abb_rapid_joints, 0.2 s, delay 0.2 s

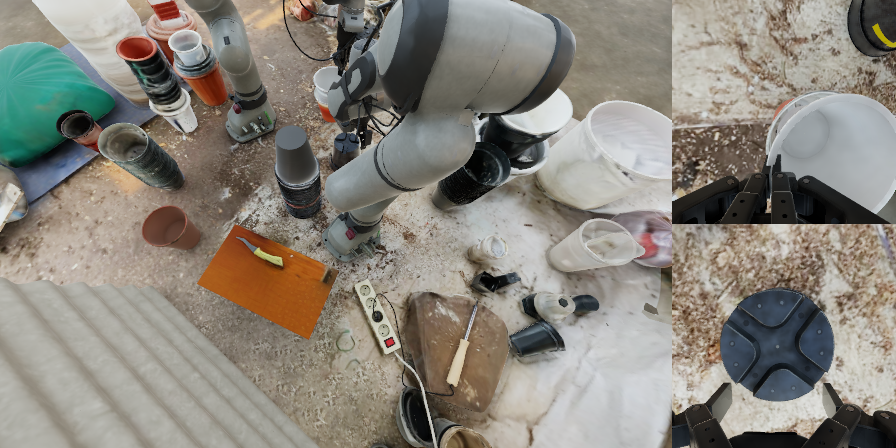R joints 76 -24 -29 -169 -21 146 -99, 194 -88 110, -1 0 -100, 25 97 0, 88. L joints -24 -11 2 -149 -7 128 59, 340 179 163, -21 -3 -98, -96 -21 21, 4. Camera -281 -524 863, 23 28 -93, 76 -64 0
T_ROB_R: MoveAbsJ [76.3,-23.7,-28.7,-169.4,-21.3,146.0,-99.1], vmax, fine, tool0;
T_ROB_R: g_MoveTo 88.2;
T_ROB_L: MoveAbsJ [-24.1,-11.3,1.8,-149.2,-6.7,127.7,59.1], vmax, fine, tool0;
T_ROB_L: g_MoveTo 3.7;

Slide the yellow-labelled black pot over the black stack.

T_ROB_R: MoveAbsJ [77.6,-24.4,-27.1,-170.5,-20.9,146.0,-96.6], vmax, fine, tool0;
T_ROB_R: g_MoveTo 73.3;
T_ROB_L: MoveAbsJ [-24.4,-7.9,1.9,-150.3,-7.6,132.3,60.0], vmax, fine, tool0;
T_ROB_L: g_MoveTo 0.1;
